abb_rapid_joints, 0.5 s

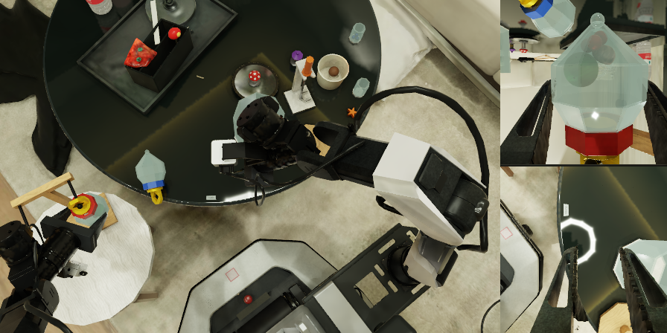R joints 22 109 -73 21 12 -31, 374 -140 216, 41 41 -82, 81 -57 12, 30. L joints -9 132 -75 -14 -36 -151, 497 163 144, 49 -65 -57, 80 60 0, 66. Camera 167 -18 992, 23 -17 -96, -59 -81 0
T_ROB_R: MoveAbsJ [22.4,108.7,-73.2,20.8,12.3,-31.1], vmax, fine, tool0;
T_ROB_R: g_MoveTo 29.7;
T_ROB_L: MoveAbsJ [-9.1,132.2,-75.2,-13.8,-35.7,-150.6], vmax, fine, tool0;
T_ROB_L: g_MoveTo 66.0;

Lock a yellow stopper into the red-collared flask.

T_ROB_R: g_MoveTo 29.6;
T_ROB_L: MoveAbsJ [-9.2,133.7,-77.2,-13.5,-35.2,-151.1], vmax, fine, tool0;
T_ROB_L: g_MoveTo 51.7;
